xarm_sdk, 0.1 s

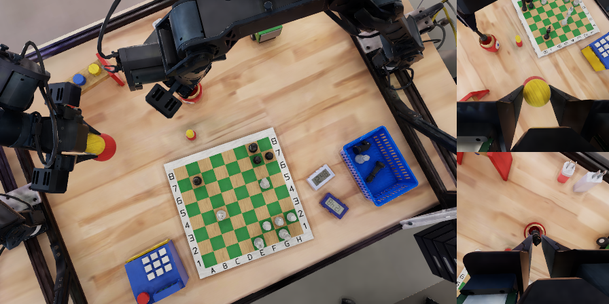R 125 4 107, 23 12 -97, 47 -88 0, 14. L 68 222 146, -21 -36 -91, -87 50 0, 40. Camera -115 16 704, 10 -5 -99, -42 -91 0
right.set_servo_cartesian([125.2, 3.7, 106.9, -180.0, -15.2, 28.1])
right.set_gripper_position(149)
left.set_servo_cartesian([67.7, 222.1, 145.9, 179.9, -24.8, -119.7])
left.set_gripper_position(424)

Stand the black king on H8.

right.set_servo_cartesian([124.5, 3.4, 107.4, -180.1, -15.3, 28.0])
right.set_gripper_position(29)
left.set_servo_cartesian([67.7, 222.3, 145.7, 179.9, -24.7, -119.6])
left.set_gripper_position(279)
